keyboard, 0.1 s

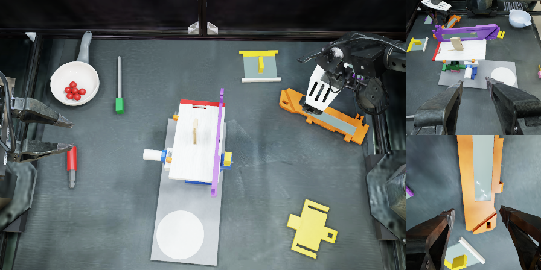R 250 821 393, 0 100 -1, -50 -1 -87, 58. L -222 565 208, 87 48 5, 7 -1 -100, 29. Camera 868, -1 94 35, 100 1 0

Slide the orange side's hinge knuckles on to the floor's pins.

R> f7 s1 L> x1
